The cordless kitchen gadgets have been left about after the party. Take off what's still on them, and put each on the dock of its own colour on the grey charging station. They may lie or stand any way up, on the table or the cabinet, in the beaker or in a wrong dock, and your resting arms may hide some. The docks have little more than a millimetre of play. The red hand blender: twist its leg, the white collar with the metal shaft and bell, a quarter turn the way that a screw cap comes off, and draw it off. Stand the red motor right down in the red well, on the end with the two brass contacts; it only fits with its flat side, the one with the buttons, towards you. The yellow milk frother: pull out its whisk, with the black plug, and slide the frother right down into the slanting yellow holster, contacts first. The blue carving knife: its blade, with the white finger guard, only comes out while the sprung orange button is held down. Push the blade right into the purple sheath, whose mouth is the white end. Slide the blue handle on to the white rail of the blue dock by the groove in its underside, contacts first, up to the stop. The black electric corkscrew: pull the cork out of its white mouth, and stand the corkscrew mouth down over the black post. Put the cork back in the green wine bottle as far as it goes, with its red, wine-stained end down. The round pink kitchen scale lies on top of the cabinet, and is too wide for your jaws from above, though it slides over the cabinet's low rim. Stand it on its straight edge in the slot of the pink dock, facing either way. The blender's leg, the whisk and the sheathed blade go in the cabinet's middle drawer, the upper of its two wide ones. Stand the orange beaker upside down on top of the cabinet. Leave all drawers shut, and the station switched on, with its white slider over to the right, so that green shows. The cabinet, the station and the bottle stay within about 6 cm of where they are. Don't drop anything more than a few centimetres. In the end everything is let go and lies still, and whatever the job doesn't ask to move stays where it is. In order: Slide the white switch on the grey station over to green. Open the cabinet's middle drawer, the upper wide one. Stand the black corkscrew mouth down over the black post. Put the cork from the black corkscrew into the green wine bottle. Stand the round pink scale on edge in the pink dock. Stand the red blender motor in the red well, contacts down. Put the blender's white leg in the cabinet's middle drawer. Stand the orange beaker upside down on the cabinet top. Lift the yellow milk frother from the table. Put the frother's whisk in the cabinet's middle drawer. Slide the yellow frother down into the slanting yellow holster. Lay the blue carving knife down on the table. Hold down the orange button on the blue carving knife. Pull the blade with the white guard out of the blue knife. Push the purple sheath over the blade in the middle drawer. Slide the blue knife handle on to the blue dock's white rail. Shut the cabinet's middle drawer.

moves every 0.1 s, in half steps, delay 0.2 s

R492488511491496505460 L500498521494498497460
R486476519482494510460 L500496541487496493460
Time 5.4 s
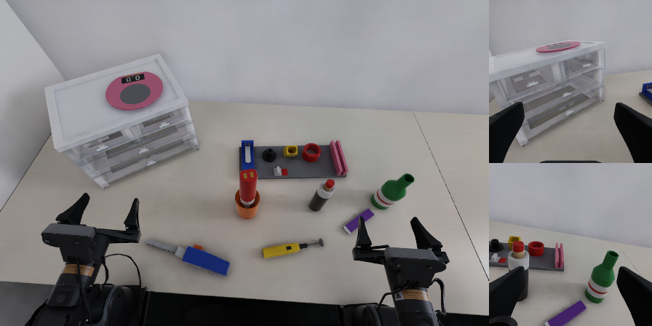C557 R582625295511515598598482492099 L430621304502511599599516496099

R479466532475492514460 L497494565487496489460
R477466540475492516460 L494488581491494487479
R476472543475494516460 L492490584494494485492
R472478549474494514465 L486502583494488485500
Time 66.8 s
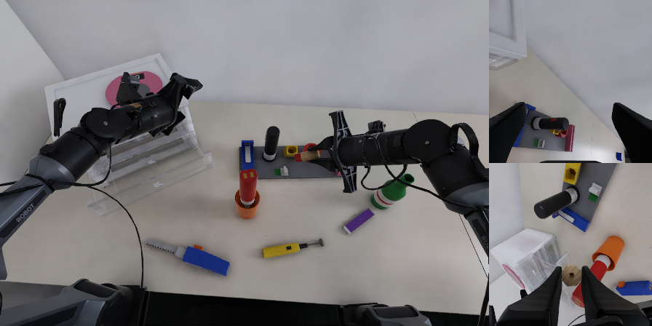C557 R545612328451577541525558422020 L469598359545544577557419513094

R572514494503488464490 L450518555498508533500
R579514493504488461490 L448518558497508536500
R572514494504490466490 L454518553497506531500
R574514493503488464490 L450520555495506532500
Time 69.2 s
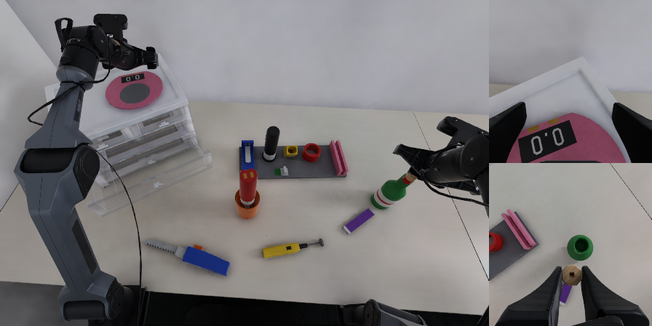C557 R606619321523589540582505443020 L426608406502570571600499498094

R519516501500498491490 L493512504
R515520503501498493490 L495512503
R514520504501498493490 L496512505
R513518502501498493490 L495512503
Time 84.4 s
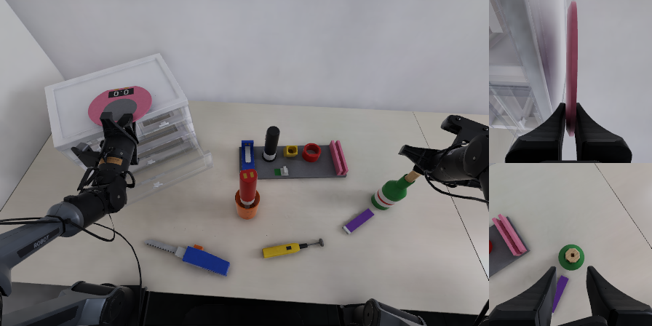C557 R610619323527587541584500446031 L430610355493507600499400507008

L496458497507498501494
L496458497507498501494
L495462496507498501494
L495468496507498501494
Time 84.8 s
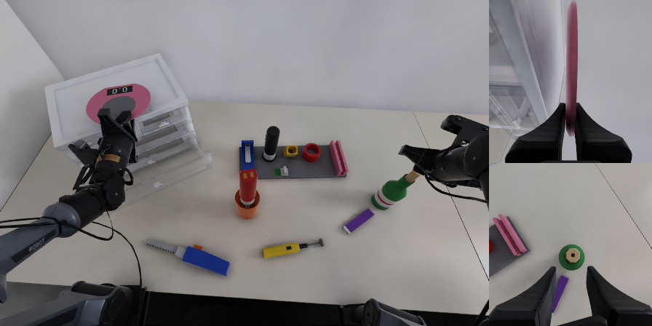C557 R610619323527587541584500446031 L430608355493507599499400507008

L495472496507498501494
L496474497507498501494
L496474497509498500494
L496472497509498500494
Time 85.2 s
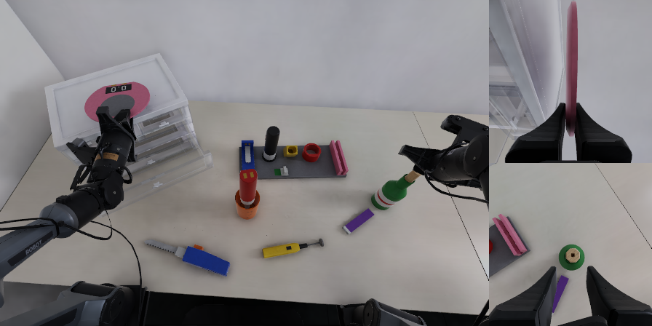C557 R610619323527587541584500446031 L430607355493507599499400507008

L496476497506498499494
L497482499
L499492498
hold
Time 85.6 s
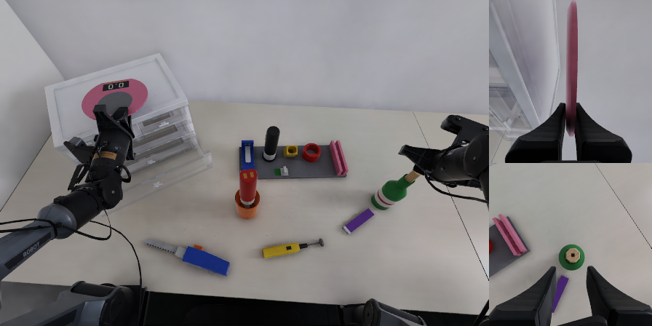C557 R610619323527587541584500446031 L430604355492504600499400504008

hold
hold
hold
R487498505506490494506 L523500501497508504494
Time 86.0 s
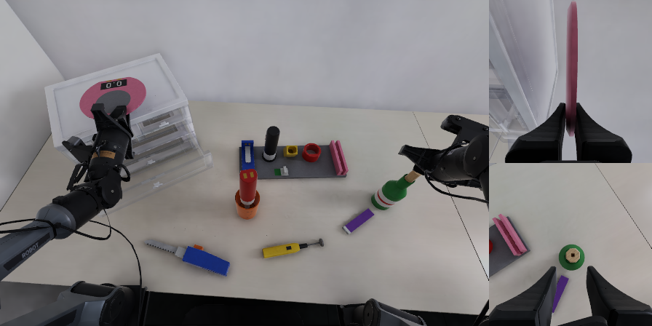C557 R610619323527587541584500446031 L429603355491504600498400504008

R474494510511480491506 L544500501494516506494
R464494513517472489500 L570500503488526507494
R462494514517468486500 L589504504482532510494
R469496510515474490500 L579506502484528509494
R470496512515476490500 L581508501482528510494
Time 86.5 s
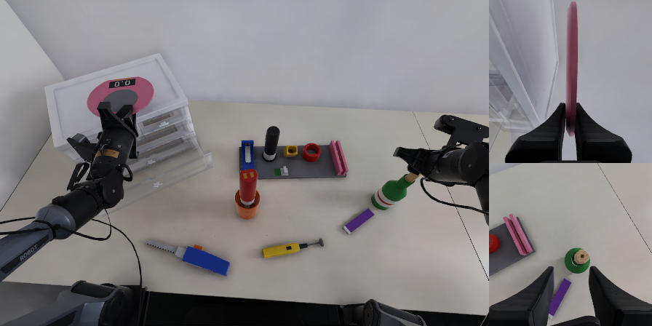C557 R606618324525582551590499457037 L437603355501508600501400508008

R466496512517474489500 L585508501482530510494
R467496511515476490500 L576508501485528510494
R466496512515476490500 L582508500483528511494
R464494513516474487500 L587510500481528511494
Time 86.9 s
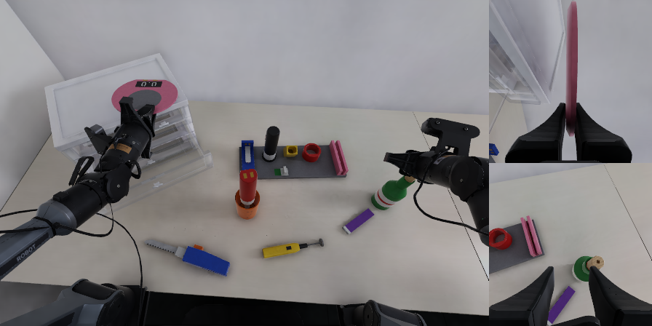C557 R600616326522576561595496470037 L450603355515516598507401515008

R467496511515476490500 L580512499482526510494
R465496510517476489500 L581518499480526509494
R461496512517474489500 L586520498478528510494
R463496511515476490500 L583520498478526510494
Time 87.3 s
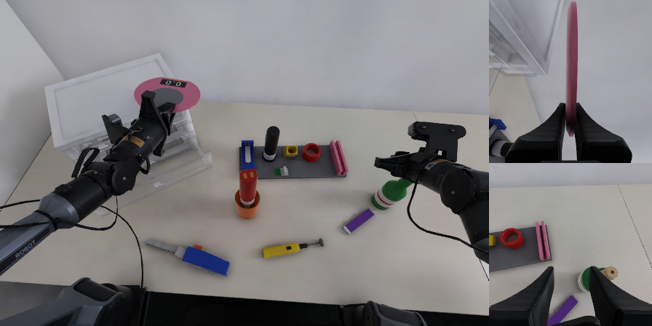C557 R595615328517570569598492483037 L462601355528523593513403520008

R460494511516476487500 L586518494479526512494
R458492512516476487500 L589518492479528512494
R460494511516478487500 L583518493479526512494
R460494511516476487500 L584518490479526512494
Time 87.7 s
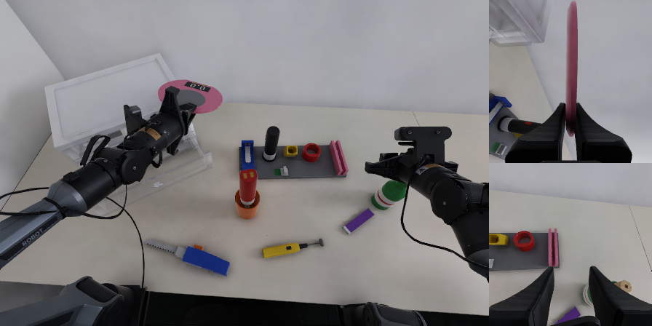C557 R588614330511563577599486497037 L476601354540532586522406525008

R457494510517476489500 L587518488477526513494
R459494509516478487500 L586518487479526512494
R459494509517478486500 L587518484478524510494
R457494510517478486500 L587518484479524512494
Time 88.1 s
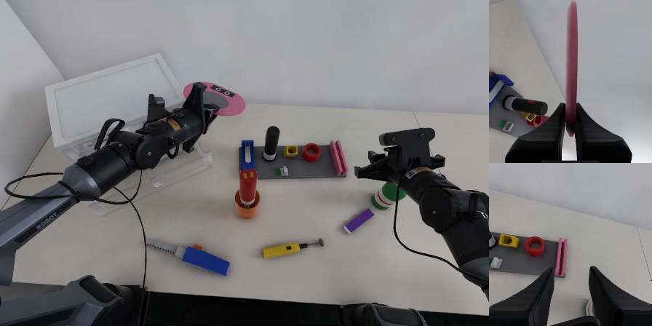C557 R581613332504556583597479509037 L489601353550542576530409530008

R459494509516478484500 L589518483478524514494
R455494509517478486500 L588518481478524514494
R451496511519478485500 L590520480478524514494
R455498509517480486500 L576520481480520513494
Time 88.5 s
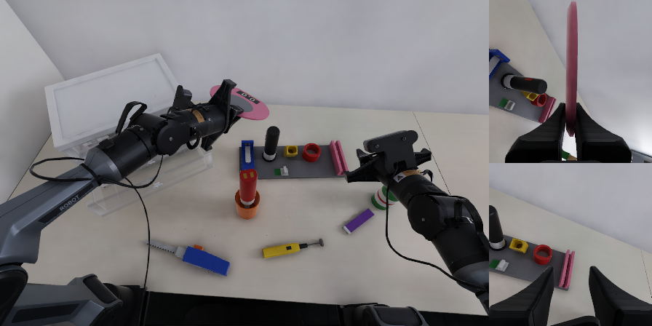C557 R574612333497548588593470519037 L504601350557550565539414533008

R448496510520478482500 L564520483483518511494
R440496510521474479500 L553520484485514510494
R428498510522470474500 L533520489490510510494
R422498511524470473500 L518518492492506507494
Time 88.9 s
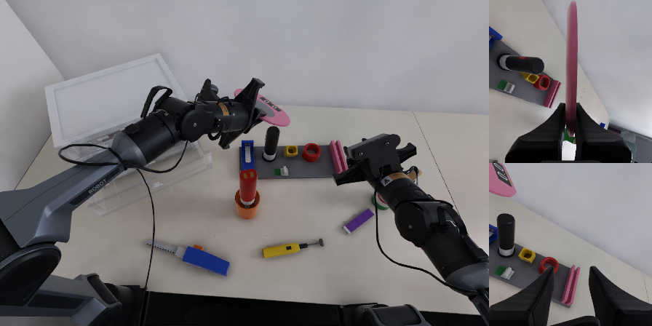C557 R565610335489538592588460527037 L515601348560557555546418534008

R418498509526470472500 L506518494494502506494
R418496509525472475500 L504516498496500505494
R418494509525474475500 L504518498496500505494
R421494507523476476500 L504516498496500505494
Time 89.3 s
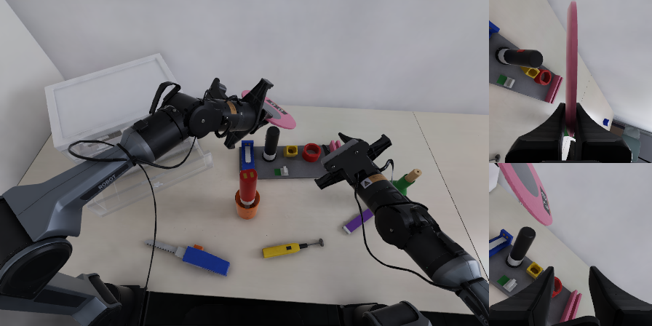C557 R551608337476528593574443536037 L517601348561559553548419535008

R444496506517484481500 L501514497495500503494
R452496504515488485500 L501510497
R456496504512490489500
R458494503512490489500
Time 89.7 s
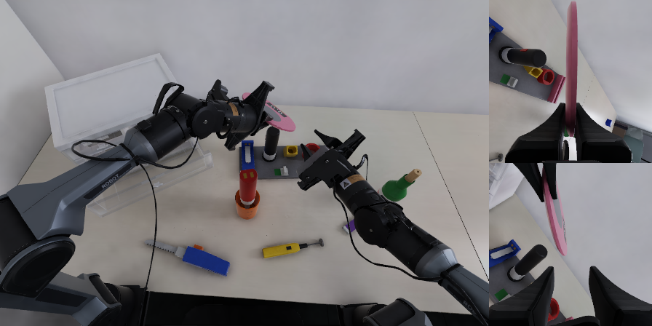C557 R540608337467522592561430538037 L517603347560561552549421536008

R463494504511492491500
R470494503510494492500
R477496504507496496500
R480496502507496496500
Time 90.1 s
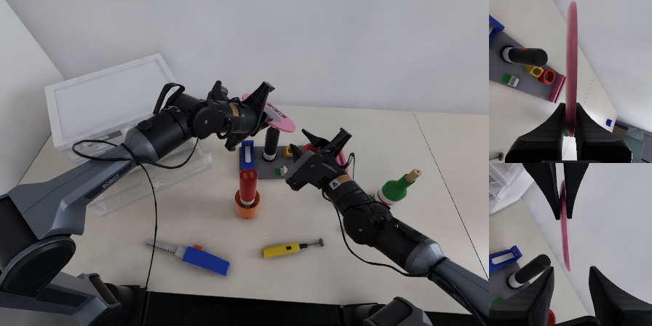C557 R533607337463518591554424537037 L517604347560561552549421536008

R483498502505496497500
R480498502505496497500
R480498502504496495500
R485496502505498497500
